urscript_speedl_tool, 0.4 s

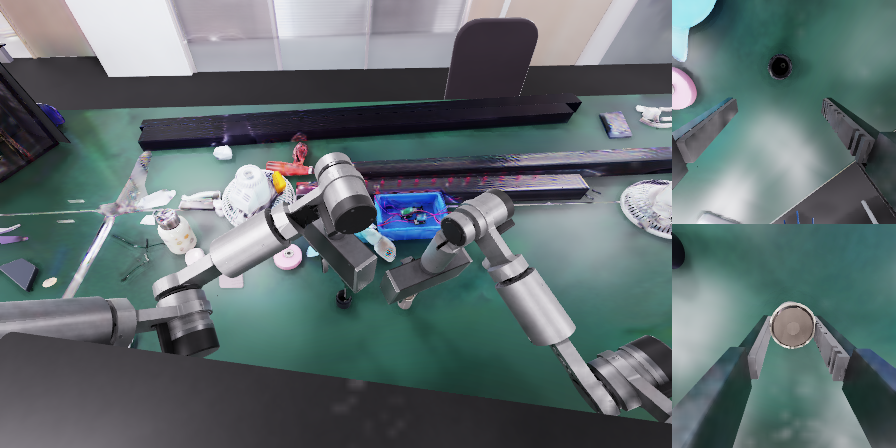R 161 677 324, -5 99 13, 92 -1 39, 31. L -2 599 321, 0 100 0, 62 0 -78, 69. Base. Head 8 52. Camera 740, 0 79 62, 100 0 0

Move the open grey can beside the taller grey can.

speedl(in_tool([0.003, -0.001, -0.009, 0.00, 0.01, 0.00]), a=5) # right
rq_move(196) # right
speedl(in_tool([0.000, 0.000, 0.000, 0.00, 0.00, 0.00]), a=5) # left
rq_move(61) # left
set_base([0.000, 0.000, 0.000])
set_head([0.00, 0.00])
